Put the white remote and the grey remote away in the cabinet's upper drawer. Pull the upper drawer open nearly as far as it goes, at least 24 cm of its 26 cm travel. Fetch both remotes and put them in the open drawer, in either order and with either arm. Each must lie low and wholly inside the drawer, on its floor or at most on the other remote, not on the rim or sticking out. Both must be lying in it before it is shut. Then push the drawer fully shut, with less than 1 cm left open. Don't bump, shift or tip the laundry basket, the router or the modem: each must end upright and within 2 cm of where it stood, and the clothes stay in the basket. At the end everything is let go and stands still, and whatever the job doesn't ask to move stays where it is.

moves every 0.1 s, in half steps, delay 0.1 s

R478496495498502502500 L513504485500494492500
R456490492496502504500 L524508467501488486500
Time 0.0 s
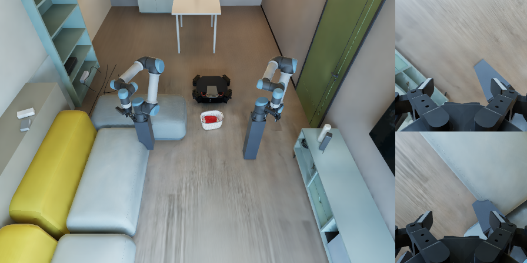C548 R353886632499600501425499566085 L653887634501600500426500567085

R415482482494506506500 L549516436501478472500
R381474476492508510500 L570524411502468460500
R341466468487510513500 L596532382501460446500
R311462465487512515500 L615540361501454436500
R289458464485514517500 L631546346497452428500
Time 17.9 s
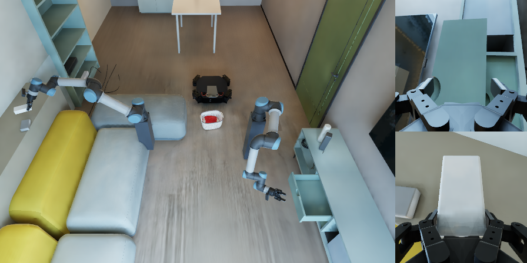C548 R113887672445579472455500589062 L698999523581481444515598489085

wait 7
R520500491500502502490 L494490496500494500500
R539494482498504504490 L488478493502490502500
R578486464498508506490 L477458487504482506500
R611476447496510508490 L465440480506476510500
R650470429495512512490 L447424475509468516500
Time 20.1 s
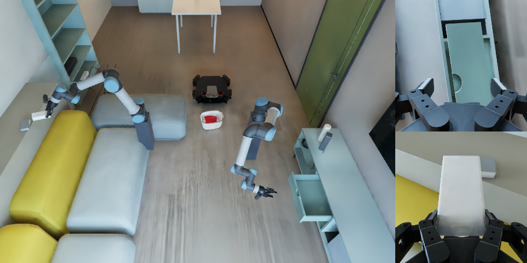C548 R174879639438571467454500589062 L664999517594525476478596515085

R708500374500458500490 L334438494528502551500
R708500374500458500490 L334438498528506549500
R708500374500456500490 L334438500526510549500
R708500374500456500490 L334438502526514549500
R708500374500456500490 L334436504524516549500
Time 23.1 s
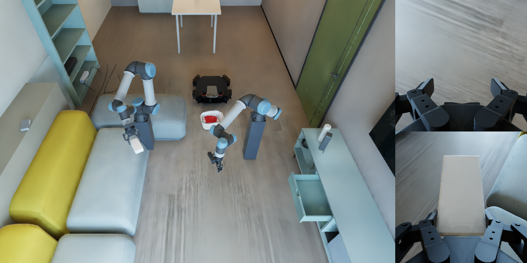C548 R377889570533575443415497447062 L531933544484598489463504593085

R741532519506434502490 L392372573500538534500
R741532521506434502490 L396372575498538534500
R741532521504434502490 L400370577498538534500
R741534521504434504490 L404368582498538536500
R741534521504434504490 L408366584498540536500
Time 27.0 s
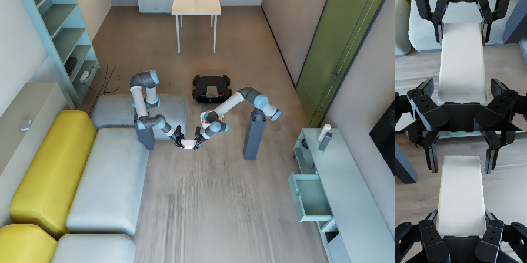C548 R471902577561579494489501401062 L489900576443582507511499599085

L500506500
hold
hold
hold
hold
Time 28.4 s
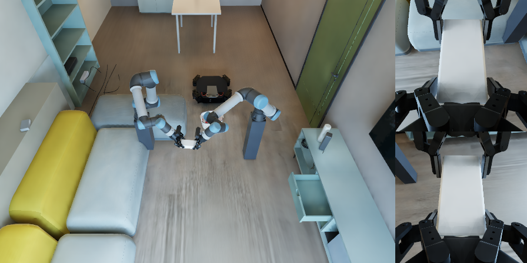C548 R471902577561579494489501401062 L489902576443582508511498599067

L500498500500500500460
L500498500500500500460
L500498500500500500460
hold
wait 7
R500500500500500500523
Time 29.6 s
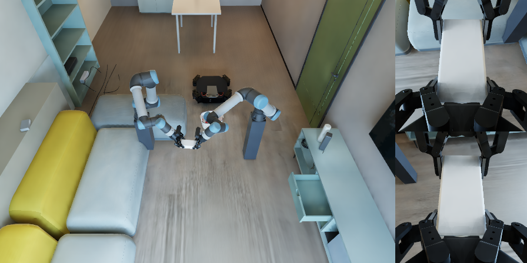C548 R471902577561579494489501401062 L489901576444582508511498599062

R500500500500500500523
R500500500500500500523
R500500500500500500523
R500500500500500500518
hold
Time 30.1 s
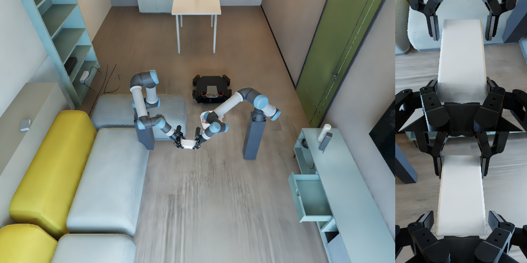C548 R471902577561579494489501401083 L489901576444582508511498599062

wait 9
R486482501 L514482499
R472464503 L526462495
R436434505500504500500 L561438489500496500490
R406412504498510500500 L593422480500490500490
R360414499498526500500 L638444462502472500490
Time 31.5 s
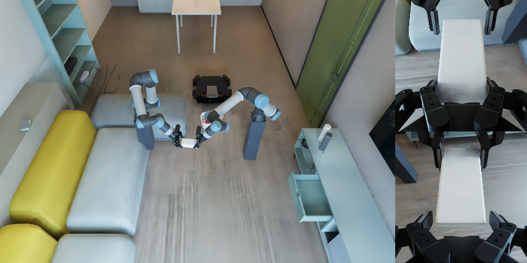C548 R468898578560579494489501401085 L491897576443582507511499599062

R324422494498542498500 L673472446502456498490
R294444488496558498500 L697512433502440496490
R274462485496570498500 L712540426502430496490
R265474481496578498500 L718560420502424496490
R259482481496582498500 L722572418502420496490
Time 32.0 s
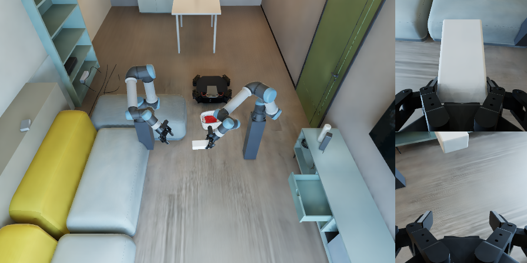C548 R441887576558579479467499406085 L515893568443582495488498599062

R257486479496584498500 L722576418502418496490
R255488478496584498500 L724578418502418496490
R255488478496584498500 L724580420502418496490
R253488480496584498500 L724580420502418496490
R253488482496584498500 L726580423502418496490
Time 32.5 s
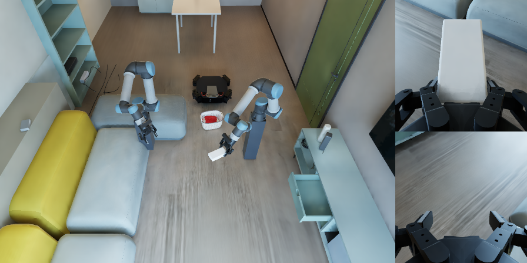C548 R405885572544578455430498428085 L548903555452583473449498586062

R252488484494584498500 L726582425502418496490
R252488488494582498500 L728582429500418496490
R252490492494582498500 L728584431500420498490
R252490500496580498500 L729586437500420498490
R252490504496580498500 L729588441500422498490
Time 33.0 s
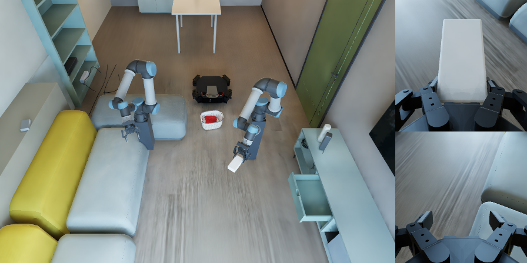C548 R368883569521576438407498465085 L580914544468584456418499557062

R251490512496578498500 L729594445502422498490
R253490518496576498500 L731596449502422496490
R252490526496574498500 L730600455502424496490
R254490532496572498500 L730602459502424496490
R256490541496568498500 L730604465502426498490
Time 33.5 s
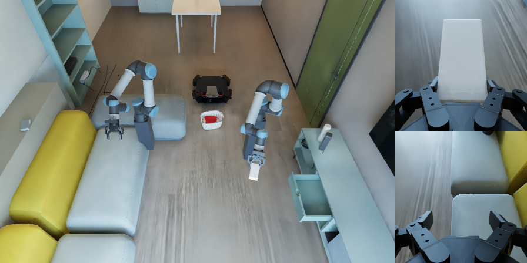C548 R331881571496574433400498504085 L614926535488584447402499521062

R256492547496568500500 L730606469502426498490
R257492553496564500500 L730606473500428498490
R257492559498564500500 L731608479500428498490
R261492567498560500500 L731610483500430498490
R260492573498560500500 L729610487500430498490
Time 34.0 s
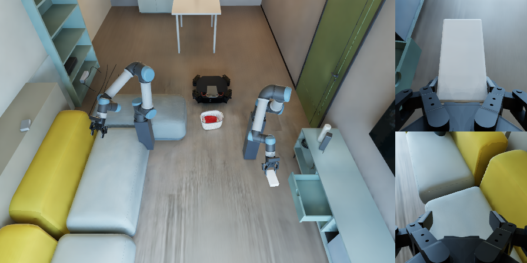C548 R294879578473573437408499538085 L647940529509584446401500483062

R264492579498556500500 L729610489500432498490
R266494585498554500500 L727610493500432498490
R267494591498552500500 L727610495500434498490
R269494597498550502500 L726610497498434498490
R273496601498548502500 L726610497498434498490
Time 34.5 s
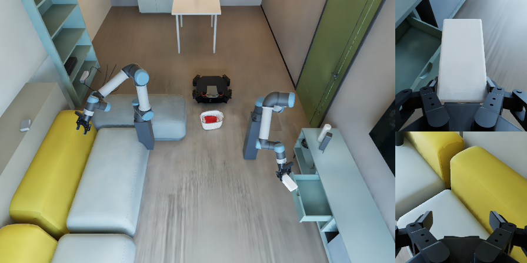C548 R259878589456573447423500563085 L680956527528583452414500450062

R275496606498548502500 L726612497498434498490
R275496608498546502500 L720614496498436498490
R277496610498546500500 L714618496500438498490
R276496612500546500500 L699628493500448498490
R276496612500544500500 L683636489500454498490
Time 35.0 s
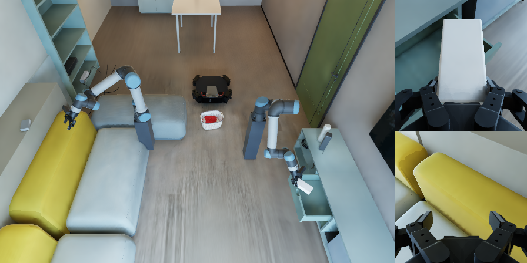C548 R225877605444572458440500580085 L713971525543582463435499424062

R276498612500544500500 L659644483502466500490
R277500610500542500500 L639652479502474500490
R275502606500538500500 L617658475502482500490
R275506604500534500500 L601662473502490500490
R273510597500526498500 L592664470502494500490
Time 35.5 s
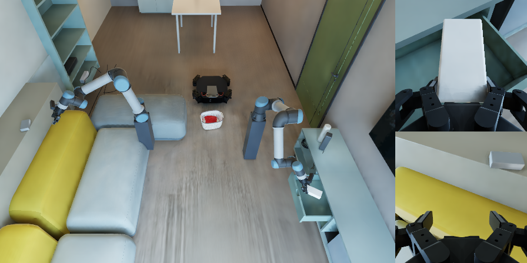C548 R192876620436571472459500591085 L736991521548582470449499414062

R271514593500522496500 L586664468
R270520587500514494500 L582664468
R270524581502508494500 L580664468
R280526572502500494500 L571652473
R293528566502496494500 L565640477
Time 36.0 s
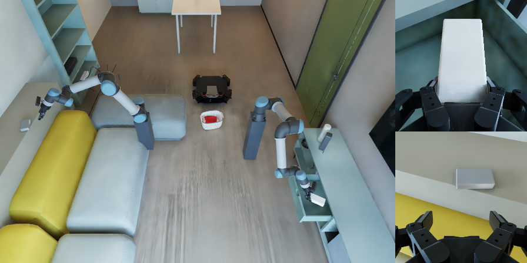C548 R157877634434572479469500595085 L748999515549582471450499413062

R325528554502494494500 L553612484
R354526543500494494500 L540588492
R401520529500496496500 L530568497
R437516519 L524556501
R465512510 L518542503
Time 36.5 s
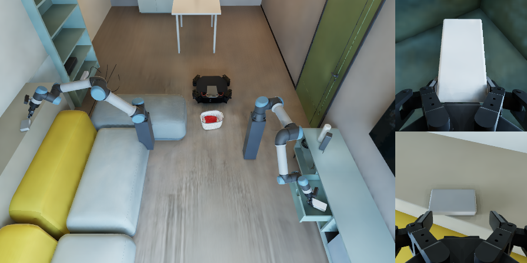C548 R133879641436574478467500594085 L755999511549582471450499413062

R482510505 L514532507
R492510504 L510524508
R496508502 L508518510
R500506500 L506516510
L504514510
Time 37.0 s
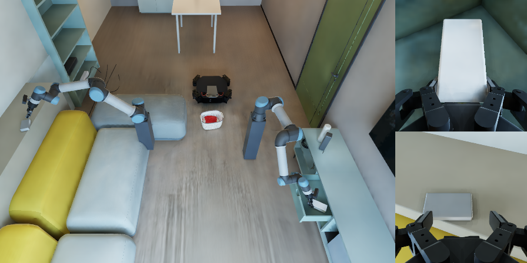C548 R129881642437574477466500594085 L756999510549582471450499413062

L504514510
L504510508
L502506504
hold
hold
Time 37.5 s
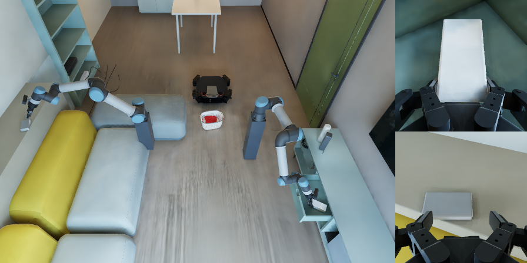C548 R129881642437574477466500594085 L757999512549583472450500413062

R500496500
R500494500 L500496498
R500494500
R500494500
R500496500
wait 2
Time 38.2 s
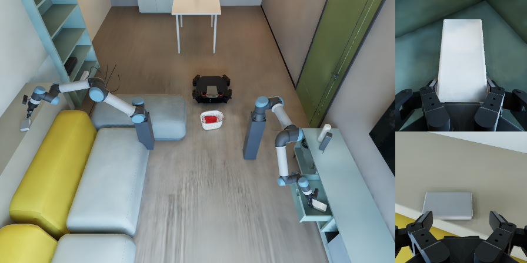C548 R129881642437574477467500594085 L757999512549583472450500413062

hold
hold
R488508495500500500460 L498498498500500500523
R478518491500500500460 L500498498500500500523
R467528486500500500460 L500498498500500500523
R459538484 L500498498500500500523
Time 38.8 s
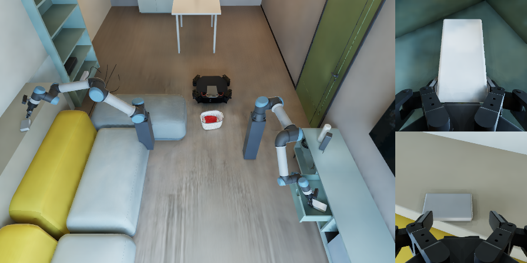C548 R128881642437574477467500594077 L757999512549583472450500413064

R453546482500500498460 L490478504500500500520
R451548482500500498460 L480458509500500500505
R451550482500498498460 L461422522
R451552482500498498460 L444392531
R453552484500500498469 L426356543
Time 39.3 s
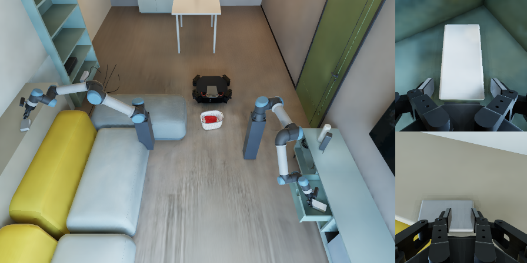C548 R122885640436574477466500594023 L755999512549582472450500413085

R457552484500500498484 L414330550
R467550486500500498495 L409324552
R478550491 L409326554
R486548493 L422350546
R492546498 L434374541
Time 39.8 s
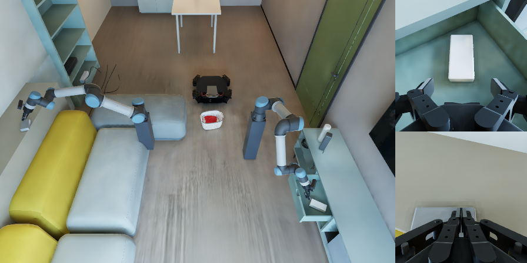C548 R116891638436574477466500594001 L743999519549582472450500413085

R496536498 L455416530
R498530500 L469450521
R499524514 L481476513
R499522528 L490492508
R500518542 L494500506
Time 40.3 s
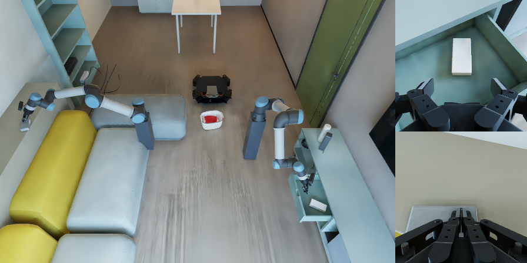C548 R115894637436574477466500594001 L737990523549582472450500413085

R500516552 L498504502
R499516560 L500506500
R501516564 L502506498
R501516566 L502506498
R501516568 L502506498
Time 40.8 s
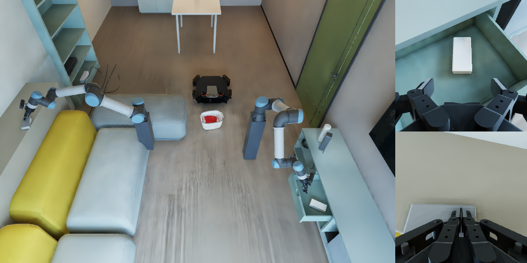C548 R115894644436573477466500594001 L736990523549583472450500413085

R501516568 L502506498
R501516568 L502504498
R501516568
R501516568
R501514568
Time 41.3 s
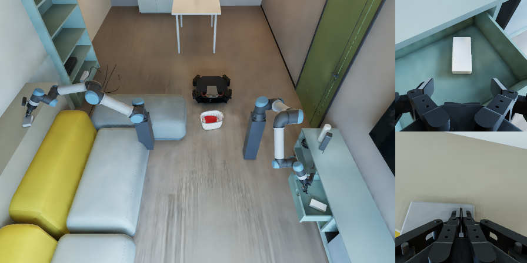C548 R116894653436573477466500594001 L736990523549583472450500413085

R501516568
R501514568
R501516568
R501514568
R501514568
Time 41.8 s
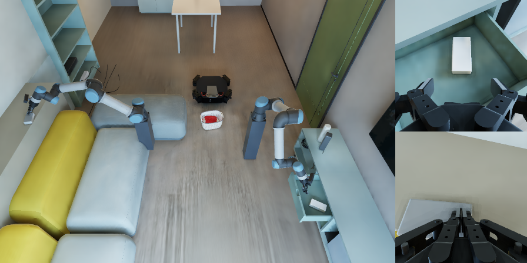C548 R116894662436573477466500594001 L736990523549583472450500413085

R501514554
R500514538
R501494524
R501474516
R502456510
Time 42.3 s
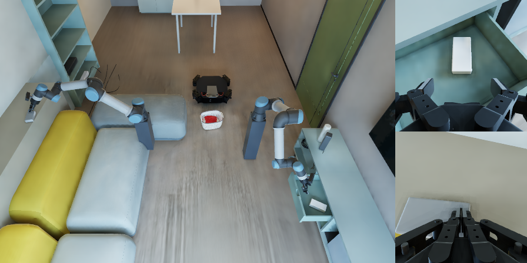C548 R116894669436574477466500594001 L736990523549583472450500413085

R500438508
R500446506
R500462506
R500476504
R500488504
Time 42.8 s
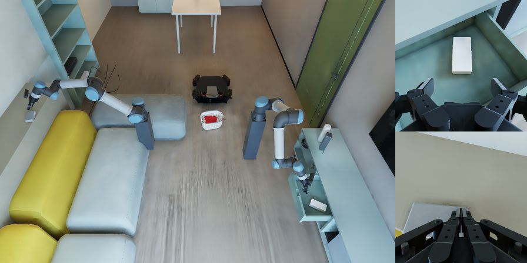C548 R116887669437574477466500594001 L736990523549583472450500413085

R500494504
R500496504
R500498504
hold
hold
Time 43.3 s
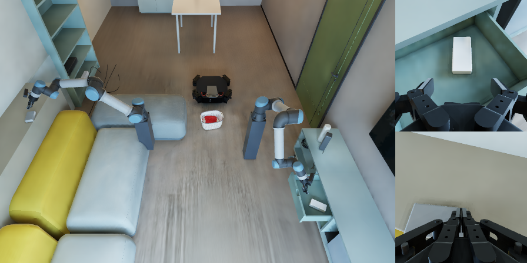C548 R116886670437574477466500594001 L736990523549583472450500413085

hold
hold
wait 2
R504502494502508500540
R506502490502516502540
R515502481502530506540
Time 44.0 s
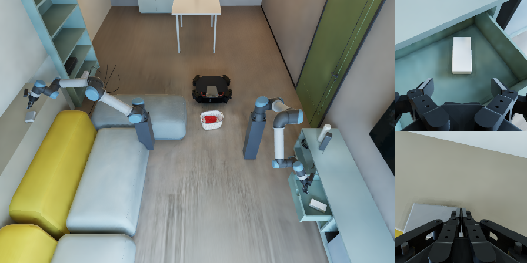C548 R116886670437574478467500594001 L736990523549583472450500413085

R519502473502542508540
R528502463501556512540
R534502456501566514540
R538502450501574516540
R541502448501578518540
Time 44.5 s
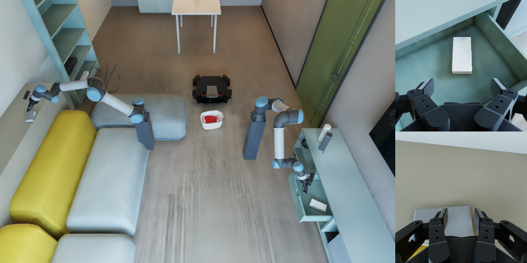C548 R119886666430572494490498599048 L736990523549583472450500413085

R543502446501580518531
R545502446501582520516
R545506444501582518500
R545508444501582518500
R545510444501582518500
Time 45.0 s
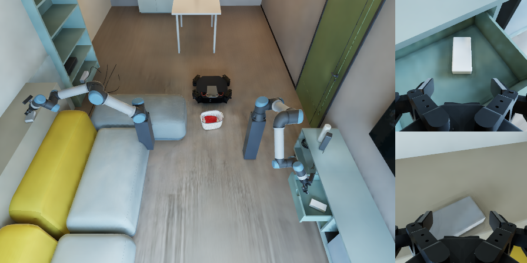C548 R125885659428565525532499595085 L736990523549583472450500413085

R545510444501582518500
R543510448501578516500
R538510450503572516500
R532510457503560512500
R528510463504550510500
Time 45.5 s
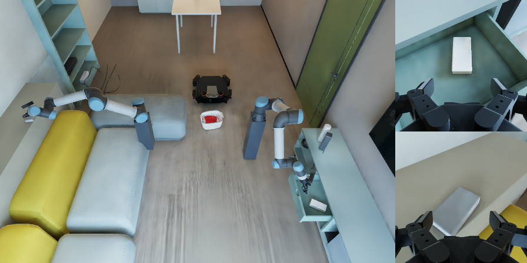C548 R131885651439559553567503574085 L736990523549583472450500413085

R519510473504534508500
R513512481502520504500
R507512488502510502500
R502512492
R500512494
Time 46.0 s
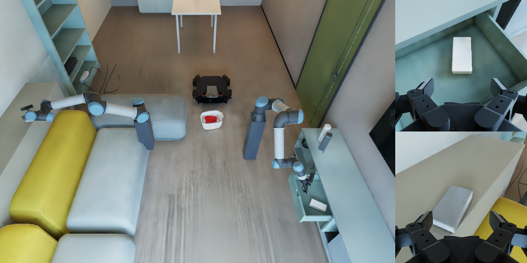C548 R134885648447556564579505561085 L736990523549583472450500413085

R500514494
R500512496
R500510496
R500506498
hold
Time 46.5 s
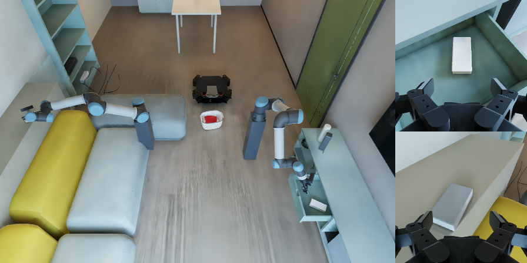C548 R134886647447556564579505561085 L736990523549583472450500413085

hold
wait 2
R498498506500492500500
R496498510500484502500
R493496516500468502500
R491494524502454504500
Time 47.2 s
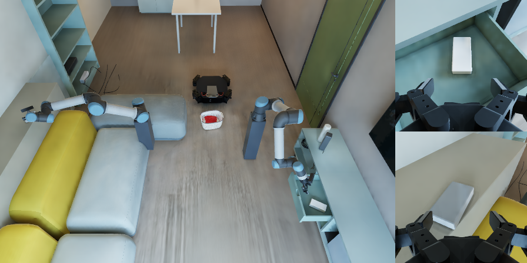C548 R134888647446556563577504563085 L736990523549583472450500413085

R489492531502438504500
R486490537504426506500
R486488541504418508500
R486486543504414508500
R486484543504412508500
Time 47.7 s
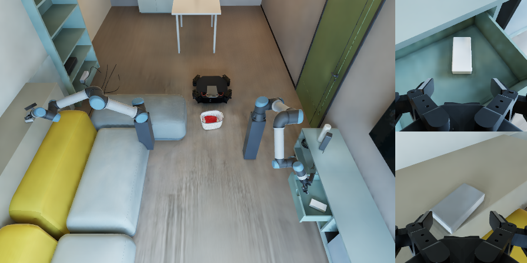C548 R131889651428555542553505584085 L736990523549583472450500413085

R488482543506412508500
R488482543506410510500
R488484543506410510500
R488484543504410510500
R490484544504410508500
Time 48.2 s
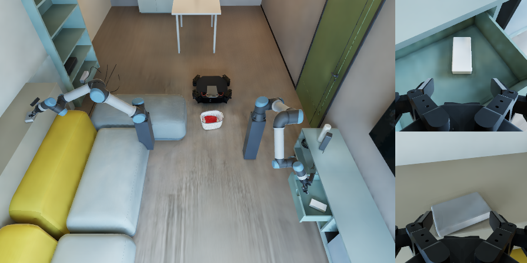C548 R129889657415552506510504599085 L736990523549583472450500413085

R490486544504410508500
R492486544504410508500
R492486544504412508500
R492486544504412508500
R492488546502412508500
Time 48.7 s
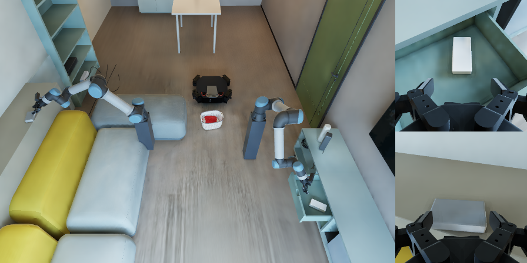C548 R127889663420550467463502593085 L736990523549583472450500413085

R492490546502410508500
R492492548502410508500
R492492548502410508500
R490492548502412508500
R490492548502412506500
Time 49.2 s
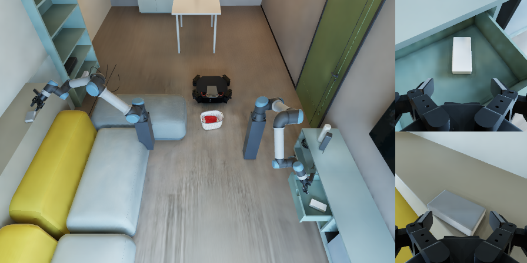C548 R126888669443549435424499565085 L736990523549583472450500413085

R486500539500416506500
R483508531500420506500
R472528503498440504500
R461546478498456504500
R460556458498472504500
